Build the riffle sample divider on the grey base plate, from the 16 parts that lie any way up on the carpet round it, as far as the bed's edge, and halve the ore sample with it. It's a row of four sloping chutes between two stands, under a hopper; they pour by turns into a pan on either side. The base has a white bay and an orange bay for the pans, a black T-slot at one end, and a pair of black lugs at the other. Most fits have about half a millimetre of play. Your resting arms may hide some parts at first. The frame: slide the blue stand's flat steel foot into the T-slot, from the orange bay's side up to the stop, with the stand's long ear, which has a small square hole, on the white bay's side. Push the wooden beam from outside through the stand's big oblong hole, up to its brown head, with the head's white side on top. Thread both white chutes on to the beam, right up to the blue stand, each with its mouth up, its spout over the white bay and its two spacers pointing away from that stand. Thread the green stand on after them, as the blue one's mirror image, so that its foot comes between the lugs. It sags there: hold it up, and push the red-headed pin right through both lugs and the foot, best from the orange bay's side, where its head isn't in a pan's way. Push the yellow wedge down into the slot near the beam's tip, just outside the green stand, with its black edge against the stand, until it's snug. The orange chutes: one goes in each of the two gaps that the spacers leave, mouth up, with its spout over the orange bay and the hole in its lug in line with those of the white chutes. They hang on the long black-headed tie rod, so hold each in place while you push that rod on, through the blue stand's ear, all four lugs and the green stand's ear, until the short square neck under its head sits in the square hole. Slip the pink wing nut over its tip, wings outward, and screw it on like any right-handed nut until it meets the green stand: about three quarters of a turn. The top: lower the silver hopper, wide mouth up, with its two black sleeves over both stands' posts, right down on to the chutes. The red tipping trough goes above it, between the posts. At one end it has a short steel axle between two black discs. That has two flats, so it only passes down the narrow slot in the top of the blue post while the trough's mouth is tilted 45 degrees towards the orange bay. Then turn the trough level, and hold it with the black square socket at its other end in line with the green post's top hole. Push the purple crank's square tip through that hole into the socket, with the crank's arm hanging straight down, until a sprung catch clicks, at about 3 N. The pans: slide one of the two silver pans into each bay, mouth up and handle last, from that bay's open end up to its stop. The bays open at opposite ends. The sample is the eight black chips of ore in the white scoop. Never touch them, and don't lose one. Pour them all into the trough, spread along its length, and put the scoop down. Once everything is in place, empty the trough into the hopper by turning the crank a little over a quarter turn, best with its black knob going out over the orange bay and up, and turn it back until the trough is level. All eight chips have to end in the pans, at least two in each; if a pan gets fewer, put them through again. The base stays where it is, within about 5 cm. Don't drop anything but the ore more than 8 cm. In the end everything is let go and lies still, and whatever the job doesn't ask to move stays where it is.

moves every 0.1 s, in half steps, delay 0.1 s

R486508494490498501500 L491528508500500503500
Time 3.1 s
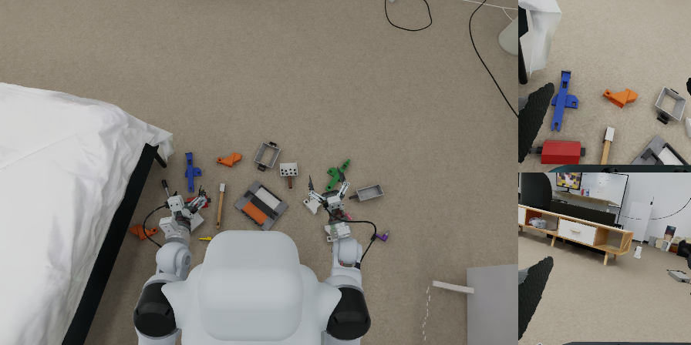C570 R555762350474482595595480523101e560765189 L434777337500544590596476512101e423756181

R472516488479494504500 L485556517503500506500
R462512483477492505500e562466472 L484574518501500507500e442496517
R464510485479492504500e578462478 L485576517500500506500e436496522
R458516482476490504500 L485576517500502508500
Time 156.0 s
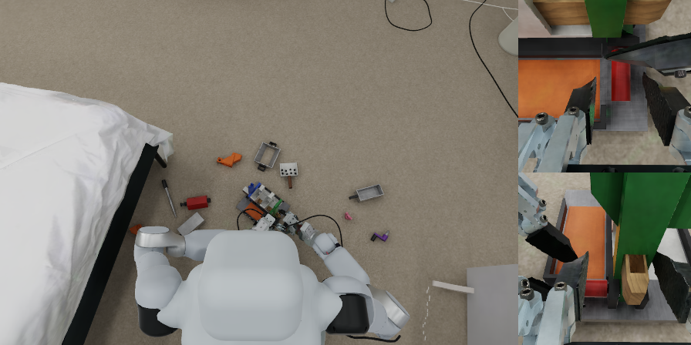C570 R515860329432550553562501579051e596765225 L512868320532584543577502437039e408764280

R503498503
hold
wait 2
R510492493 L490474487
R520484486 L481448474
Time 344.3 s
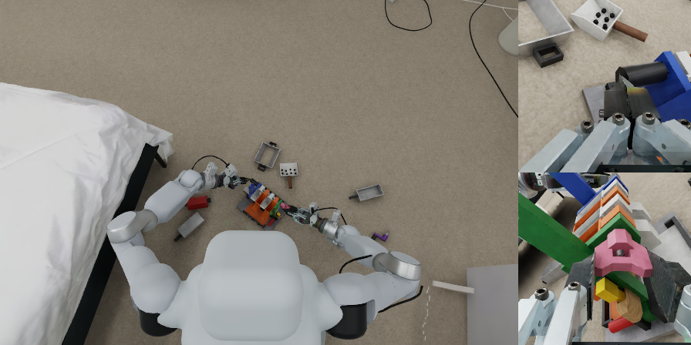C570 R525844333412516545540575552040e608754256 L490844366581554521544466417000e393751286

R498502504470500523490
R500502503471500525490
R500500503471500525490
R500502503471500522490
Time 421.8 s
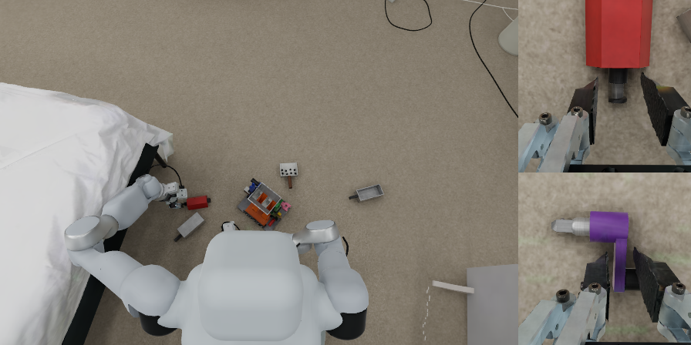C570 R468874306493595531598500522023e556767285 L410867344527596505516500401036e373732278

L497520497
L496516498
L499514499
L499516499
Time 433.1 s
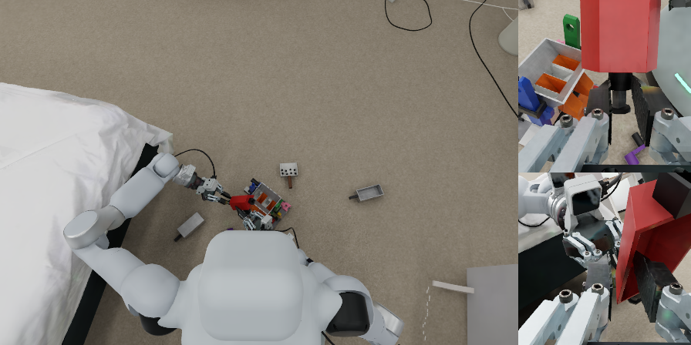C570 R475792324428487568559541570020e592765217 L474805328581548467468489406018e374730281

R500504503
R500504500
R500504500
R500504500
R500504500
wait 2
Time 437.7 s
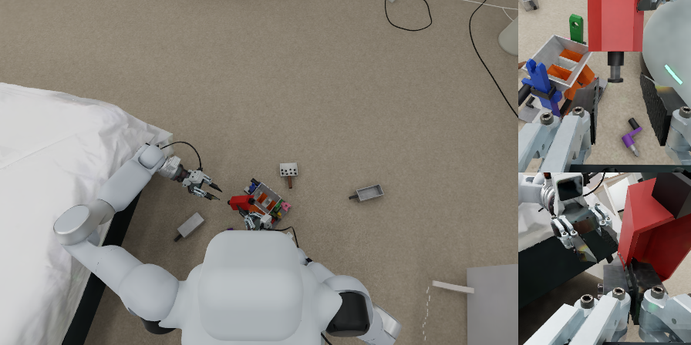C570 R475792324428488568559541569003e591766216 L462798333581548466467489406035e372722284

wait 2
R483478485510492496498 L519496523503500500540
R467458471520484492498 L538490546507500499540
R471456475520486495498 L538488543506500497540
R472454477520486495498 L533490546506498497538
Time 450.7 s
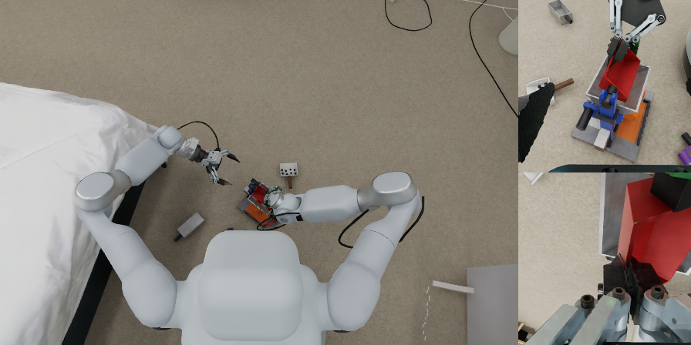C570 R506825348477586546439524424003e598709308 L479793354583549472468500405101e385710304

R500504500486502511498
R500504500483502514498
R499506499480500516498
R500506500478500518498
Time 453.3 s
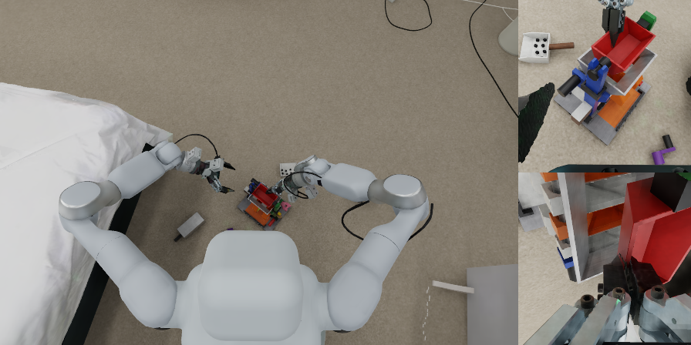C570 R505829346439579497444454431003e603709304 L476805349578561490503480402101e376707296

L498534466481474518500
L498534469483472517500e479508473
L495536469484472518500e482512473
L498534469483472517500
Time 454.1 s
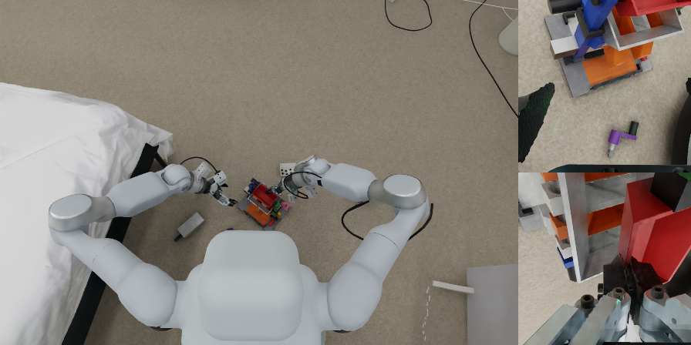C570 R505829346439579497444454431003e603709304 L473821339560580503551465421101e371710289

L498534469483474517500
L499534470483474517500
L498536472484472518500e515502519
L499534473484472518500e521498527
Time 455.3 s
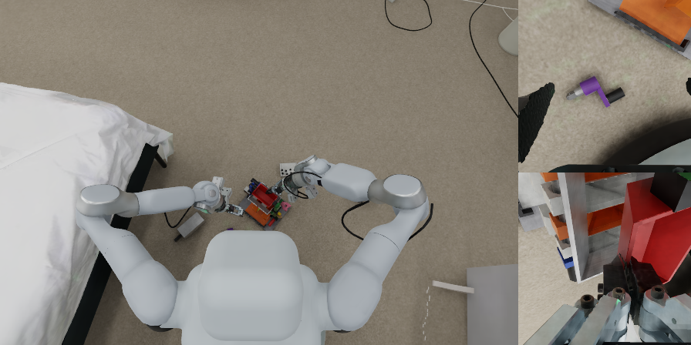C570 R505829346439579497444454431003e603709304 L469844323521598496596478484101e384718301

L495536477484470518500
L495534483485474517500
L498530486488478514500
L495524491491482511500
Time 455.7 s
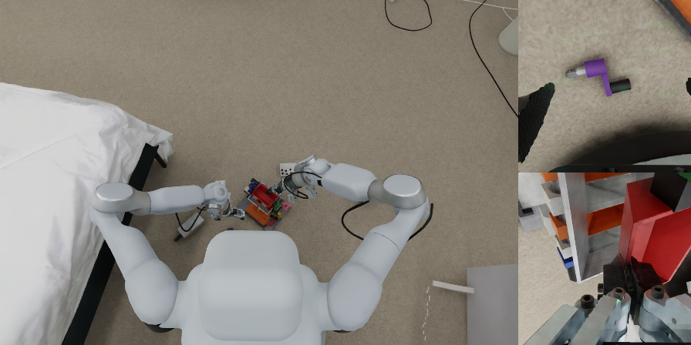C570 R505829346439579497444454431003e603709304 L468851318511599488599490505101e390723304

L499514496494490506500
L497512497496492504500
L497512497496490507500e503528489
L497512494496490507500e503532486
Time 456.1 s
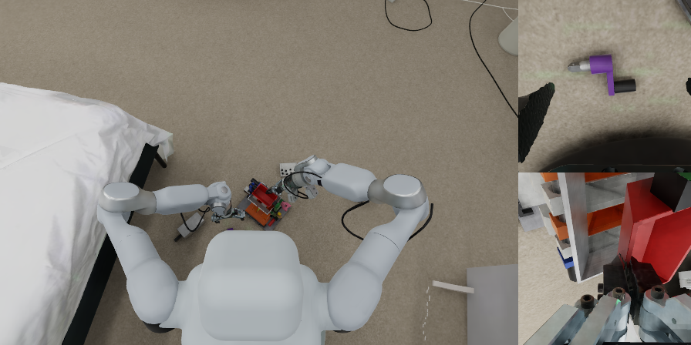C570 R505829346439579497444454431003e603709304 L467853317506599485599495513101e393726305

L504512493496488504500
L500512494494488506500
L500512494494490506500
L499508499497494503500e500522486
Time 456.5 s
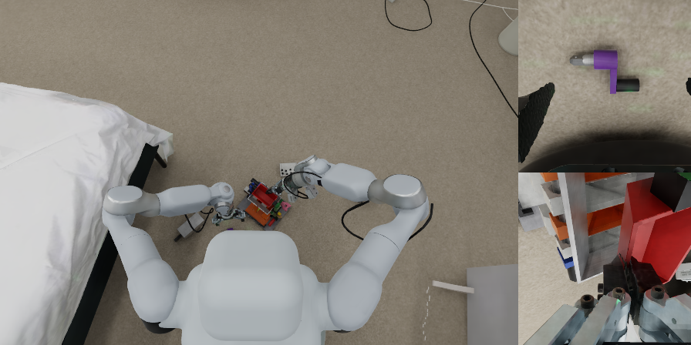C570 R505829346439579497444454431003e603709304 L467856315504598481598500520101e394731303

Le495518486
hold
hold
hold
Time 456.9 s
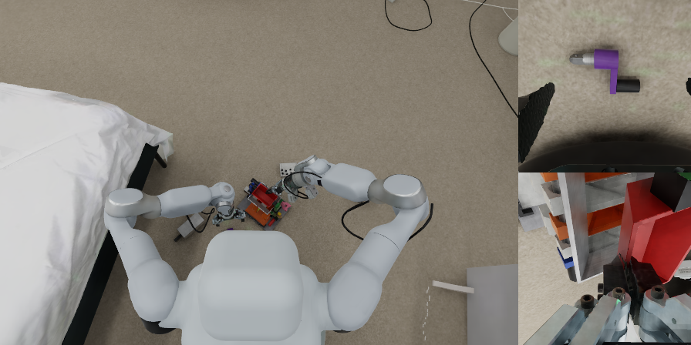C570 R505829346439579497444454431003e603709304 L467856315504598481598500521101e394733302

hold
L500506497500500500460
L502512490500500500460
L503516486501500499460
L505516485500502497460e495526480
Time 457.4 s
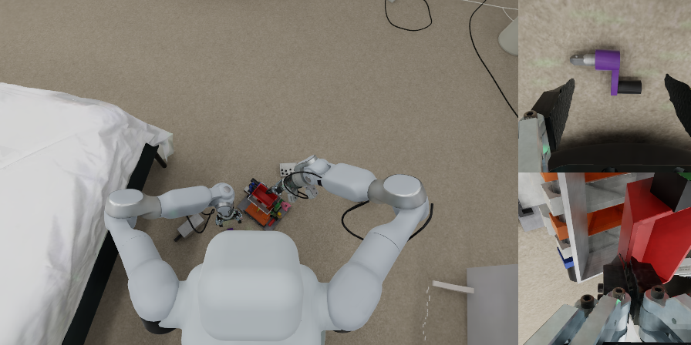C570 R505829346439579497444454431003e603709304 L467858314504598482598500521061e394734301

L502516482499502499465e495528477
L505514485499498499477
L505514487500500500491
L505514487
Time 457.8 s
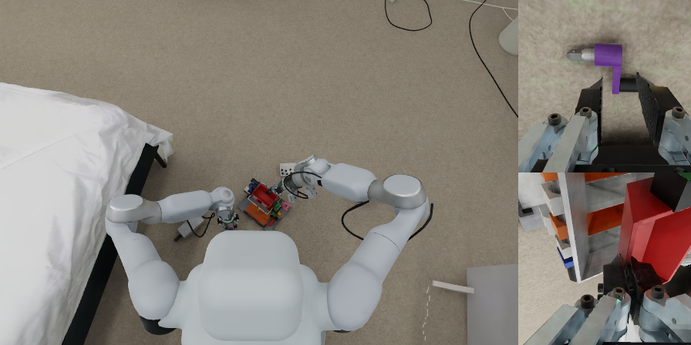C570 R505829346439579497444454431003e603709304 L467861311504598481598500520026e394738298

L506524480
L503530477e502528479
L502526479e502526479
L505520487
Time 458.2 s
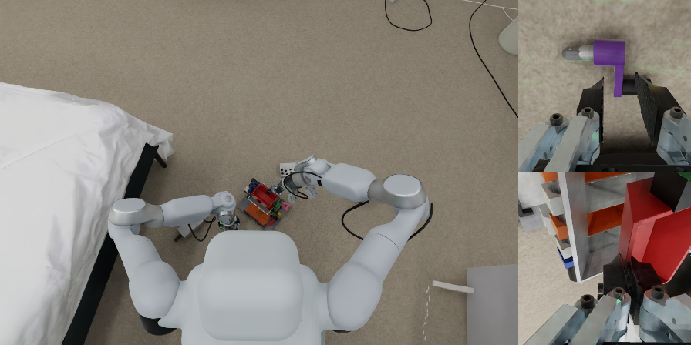C570 R505829346439579497444454431003e603709304 L468866307504598481598500520026e395741296

L504518496
L504518499
L503516497
L502512496
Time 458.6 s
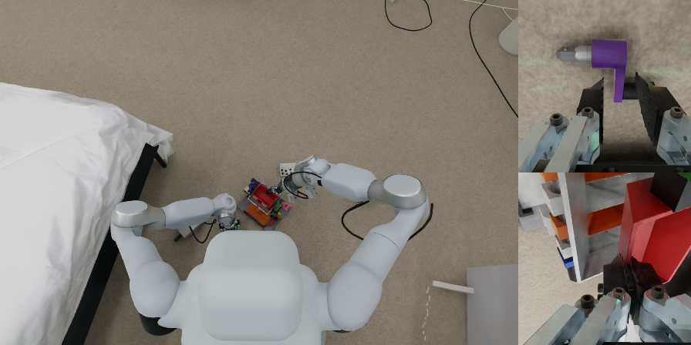C570 R505829346439579497444454431003e603709304 L468869307505598481598499521026e396744295

L502512493
L502516493
L503514494
L502508496
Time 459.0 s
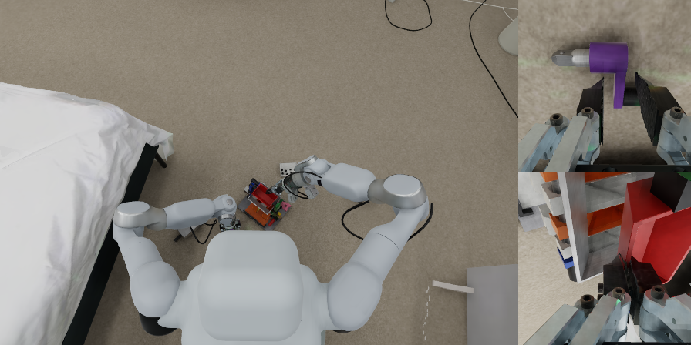C570 R505829346439579497444454431003e603709304 L468871307504598481598499521026e396745295

L500504497e497506491
L500502497e496506493
hold
hold
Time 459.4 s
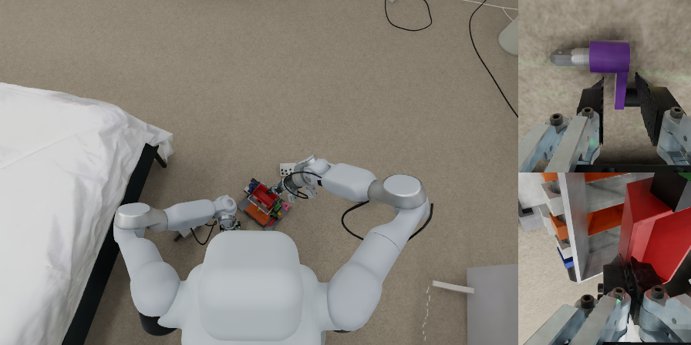C570 R505829346439579497444454431003e603709304 L469872306505598481598499520026e397746294

hold
L500500500499500499474
L500500500499500499474
L501500501501500499484
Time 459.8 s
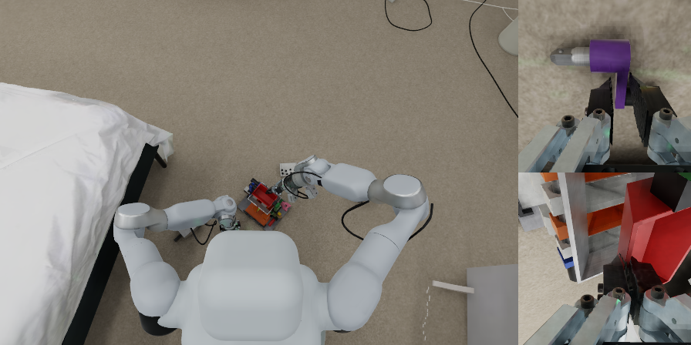C570 R505829346439579497444454431003e603709304 L468872306505598480598499520008e397746294

L503500500501500499494
L503500500500500500494
L501500499500500500494
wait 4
L500482500
L500466500
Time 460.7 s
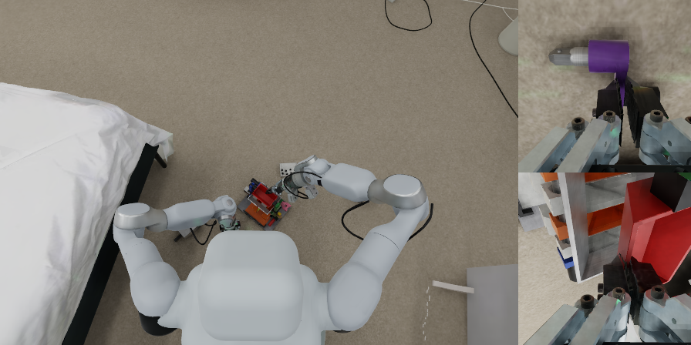C570 R505829346439579497444454431003e603709304 L468871306505598481598499520008e395745294

L503446503
L504434504
L506456503
L506484503e493502493
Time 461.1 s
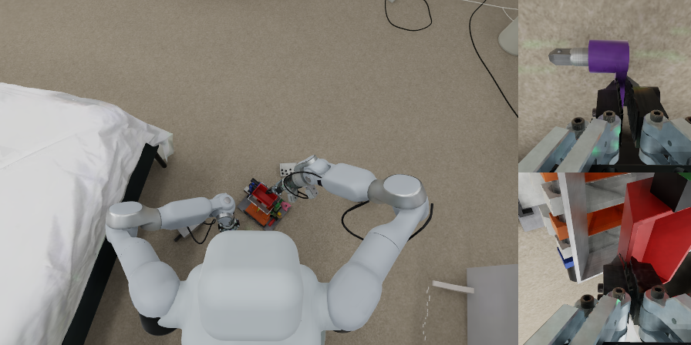C570 R505829346439579497444454431003e603709304 L468861306505598481598499520008e392742294

Le497508491
hold
hold
hold
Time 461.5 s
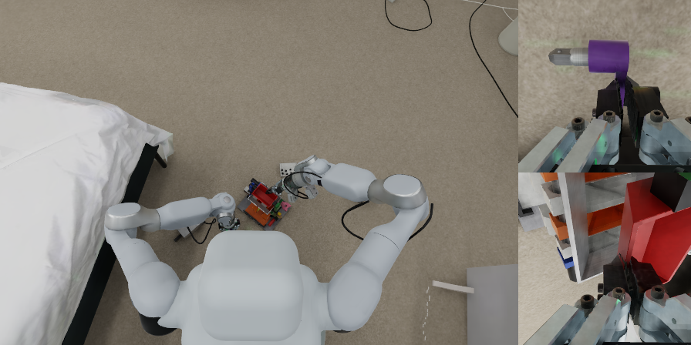C570 R505829346439579497444454431003e602710304 L469861306505598481598499520008e391741293

R500500500497500503498 L506470503506504497493
R500502500494500506498 L513440505513508496493
R500502500494500506498 L521426505516510496493
L520452501510506496493
R500500500494500503498 L518452502510506496493e485492490
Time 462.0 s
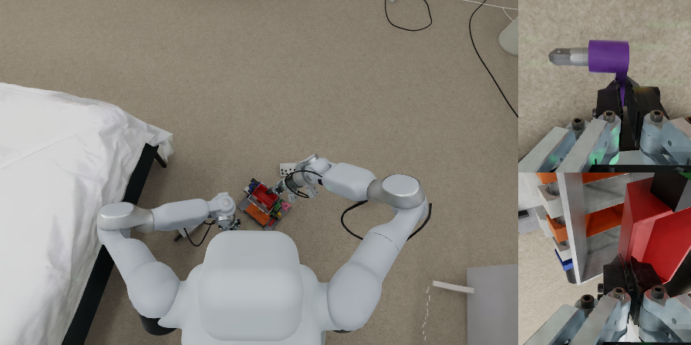C570 R505829346436577494446450432003e602710305 L471850307506599489599495515008e387738292

R500500500493500504498 L515438505513508496493
R500502500494500506498 L524426502516510493493
L516452502510506496493
R500500500496500504498 L518452502510506496493
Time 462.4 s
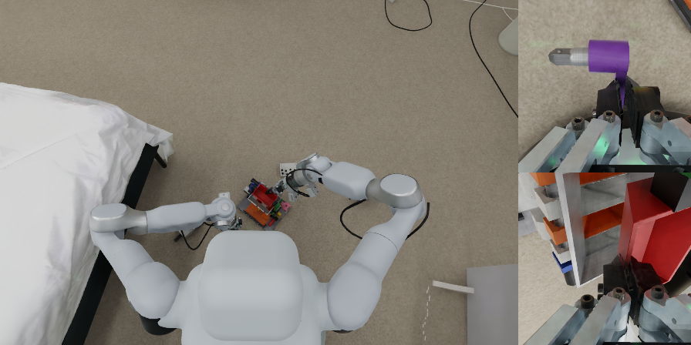C570 R505829346434575492447446434003e601711305 L473839307508600497599492509008e384735291

R500500500493500504498 L520440506516508496493
R500500500493502504498 L528428506517510495493
L520454501510506496493
R500500500496500504498 L527458505513508496493
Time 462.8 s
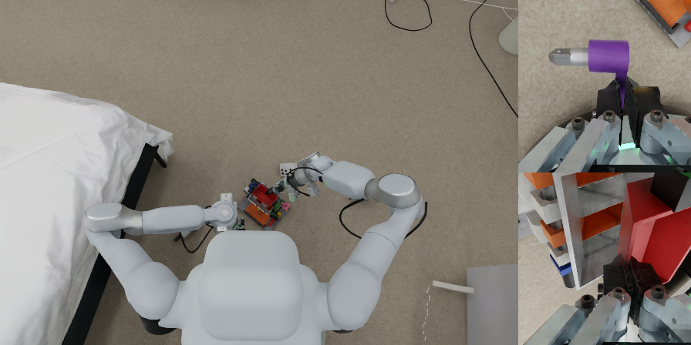C570 R505829345433573489448443436003e600712306 L477828308511599506599489503008e383732292

R500500500494500506498 L534448509517510495493
R501502501494500506498 L548438507520512492493
R501502501493500504498 L555448509521514493493
R501500501491502505498 L563458509521514493493
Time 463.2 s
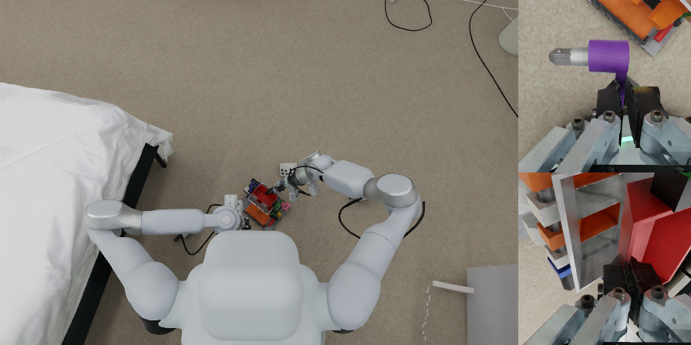C570 R504830345430570486450439439003e599714306 L485817311515597520599486493008e385732295

R501500501494502506498 L559466507520512495493
L562476507520512495493e546502539
L569484509520514495493e551504542
L569488509520514495493
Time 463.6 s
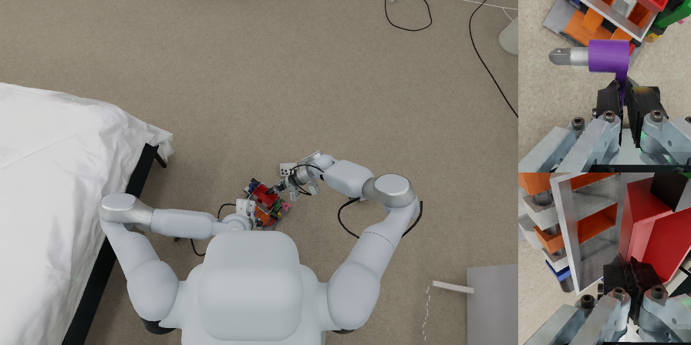C570 R505830345429569485451436440003e598715306 L499811314521592533597484482008e394734301

L566496512518512496493
L568502513518512496493
L568504513518510496493
L541506505510506499493
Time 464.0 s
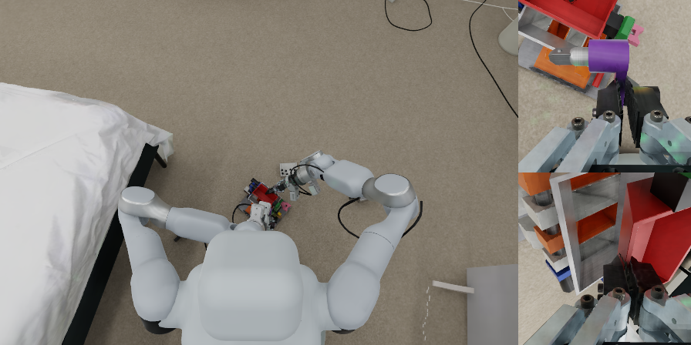C570 R505830345429568485451436441003e598715306 L513810317528585544594484471008e405737306

L541506505511508497493
L558504514518510496493e552506520
L570506510518512496493e562512519
L569506515526514495493
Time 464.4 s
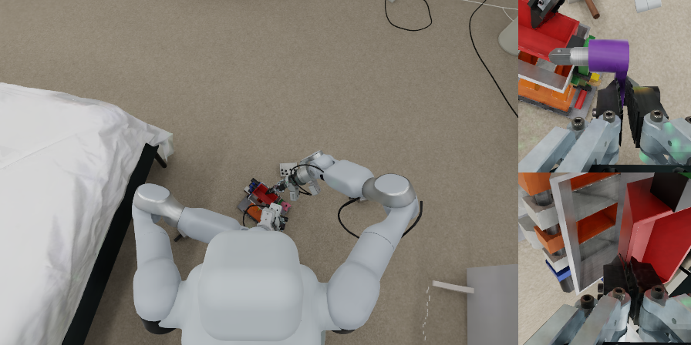C570 R505830345429568485451436441003e598715306 L525810319533579551592485463008e414740309

L568512513530516494493
L555520506528518495493
L545520507530518494493e516532482
L534522507530518494493e502536473
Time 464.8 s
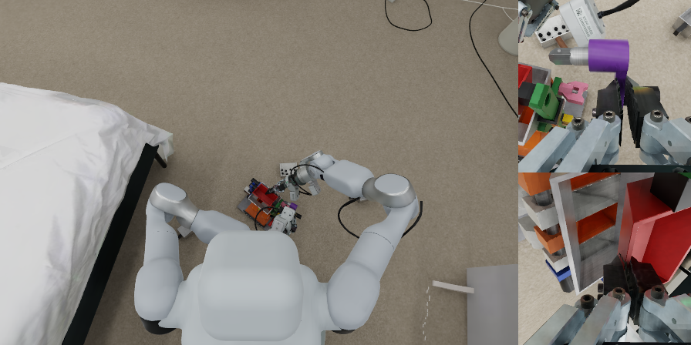C570 R505830345429568485451436441003e598715306 L538810323545563563585490449008e422743310

L527530499528518495493
L502550496526516495493
L485564490521514496493e476534463
L478556491513508502493e473532463
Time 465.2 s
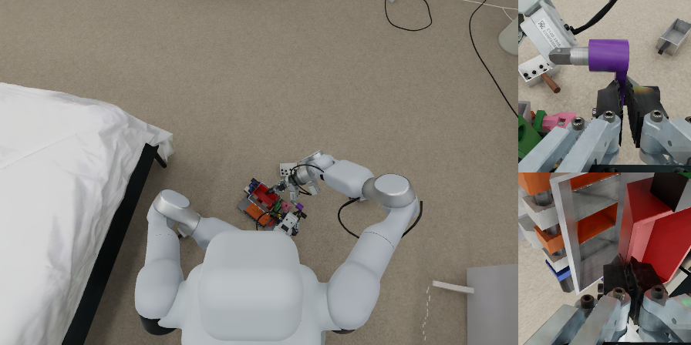C570 R505830345429568485451436441003e598715306 L540817322556547568578498437008e421749305

L478542491
L479528492
L476530492
L482526492e482514478
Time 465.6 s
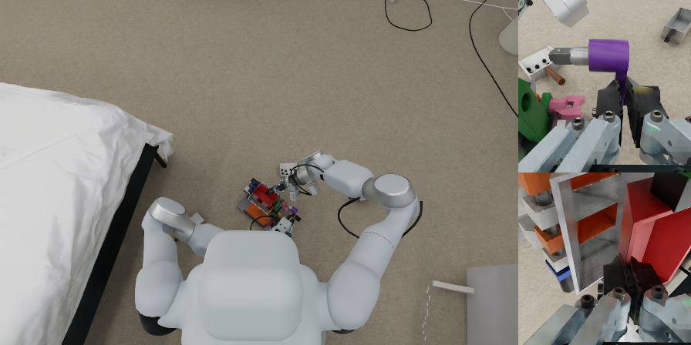C570 R505830345429568485451436441003e598715306 L536824321556546568577499437008e417752300

L486520494e482514478
L486518497
L490512498
L492512497
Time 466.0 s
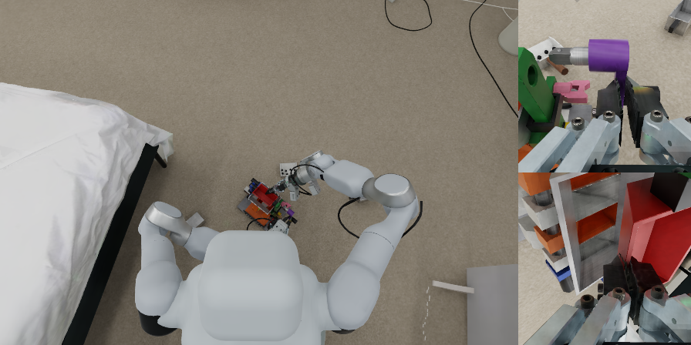C570 R505830345429568485451436441003e598715306 L533827320556546568577499437008e415754298

L490514496
L492514494
L494510497
L499504499e493508490
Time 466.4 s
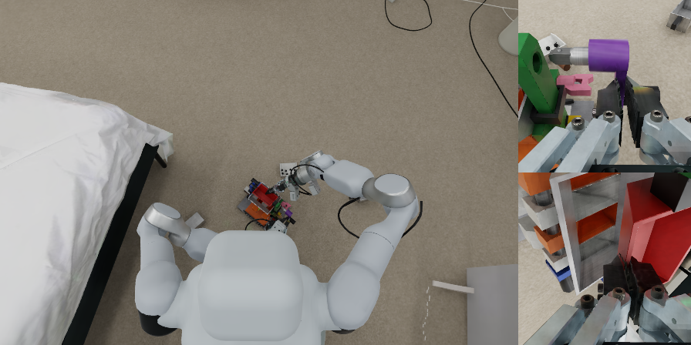C570 R505830345429568485451436441003e598715306 L532829319556547568577499437008e414754297

Le493506490
hold
hold
hold
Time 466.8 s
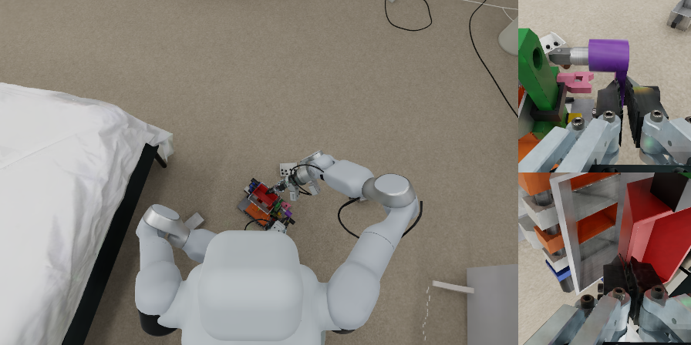C570 R505830345429568485451436441003e598715306 L531830319556547568577499436008e413755296

L496502501
R499500499 L490502504500502500493
L487502507
L487500507
L489500505
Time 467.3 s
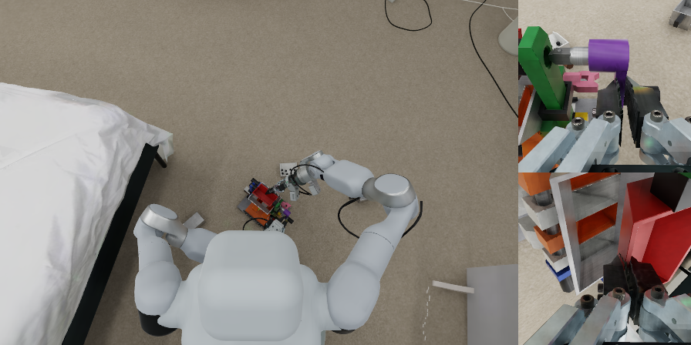C570 R505830345429568485451436441003e598715306 L529830321557547568577500436008e411754296

L489500505
L490500507
L488502508
L490502510
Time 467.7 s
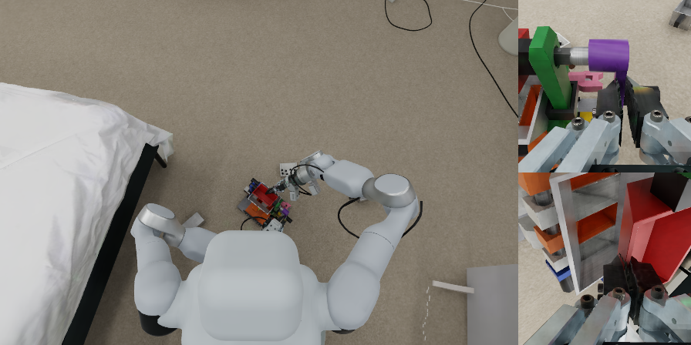C570 R505830345429568485451436441003e598715306 L528830321558546567576499435008e409753296

L490502510
L490500510500498503493
L487500510498498504493
L491500505501500501493
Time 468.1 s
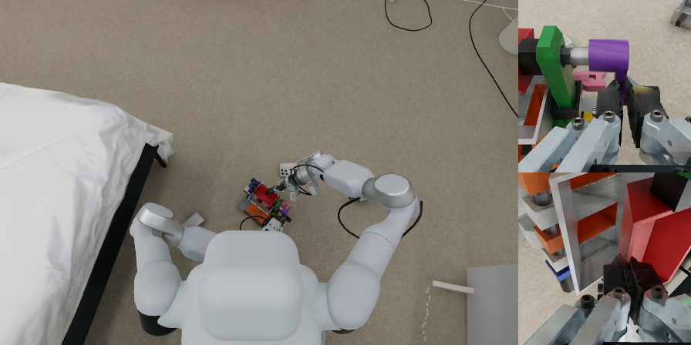C570 R505830345429568485451436441003e598715306 L527830322557548567576500435008e409752297

L494500503504500496493
L494504503500500500493
L494506503494500506493
L498500504499500501493
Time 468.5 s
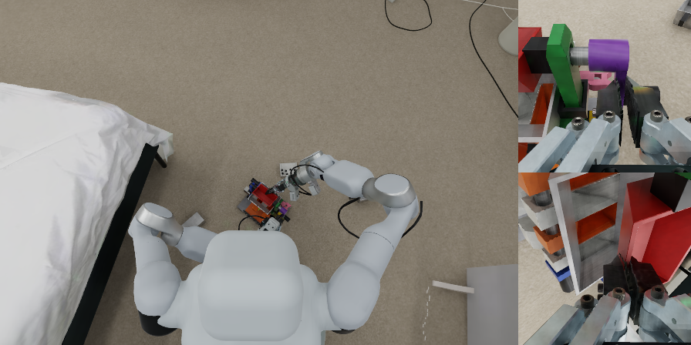C570 R505830345429568485451436441003e598715306 L526830323557548567576500435008e408752296

L498500507507500496493
L494500503500500500493e493504490
L493500501493498507493e489496497
L494498503494498506493
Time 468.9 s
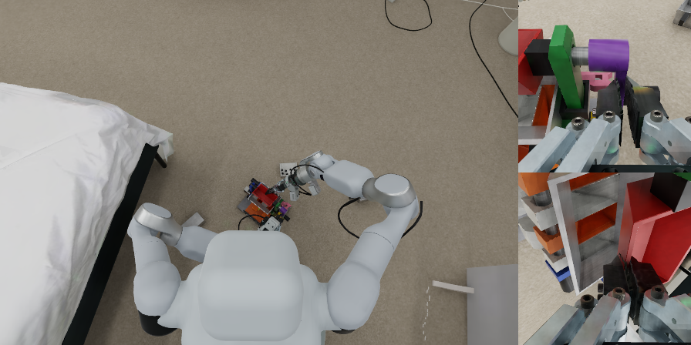C570 R505830345429568485451436441003e598715306 L526830323557549566576500435008e407751296

L497498503
hold
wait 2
L496498504501500499493
L493500507
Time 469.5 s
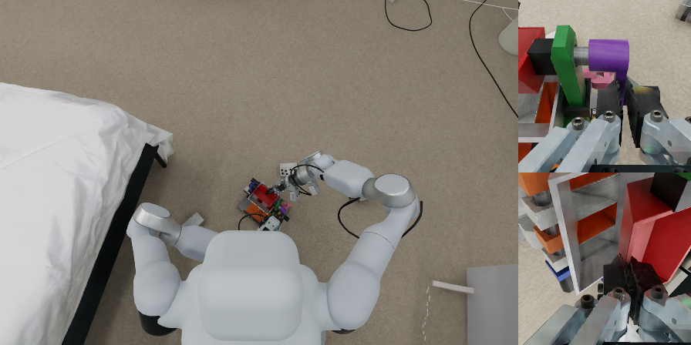C570 R504830345429568485451436441003e598715306 L526830323556550566576500435008e406751296

L493500510503498497493
L491500511
L491500511
L491500511
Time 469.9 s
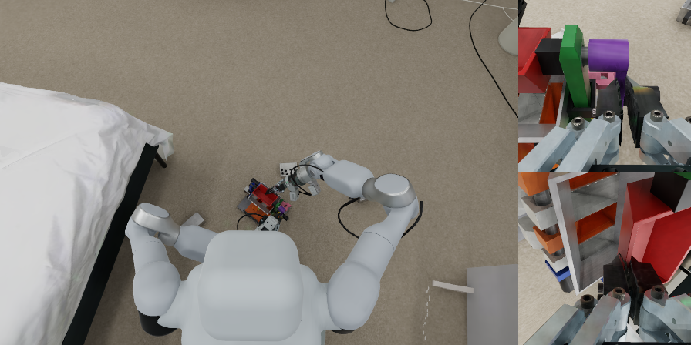C570 R504830345429568485451436441003e598715306 L524830325556548567577500436008e405751296

L497500506
L498500504
L498500504
L498500504
L498500504
L497500503
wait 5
L499500501501500499514
L499500501501500499512
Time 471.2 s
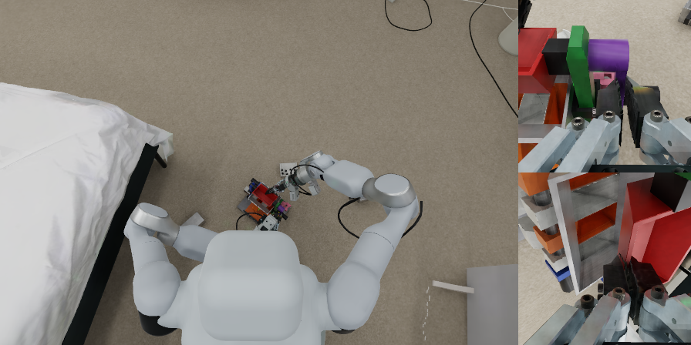C570 R504830345429568485451436441003e598715306 L524830325557548567576499435009e405750296

L499502501500500500509
R501502501 L503502497
R501500501503500497498 L503500494
R501500501507500493498 L503500494
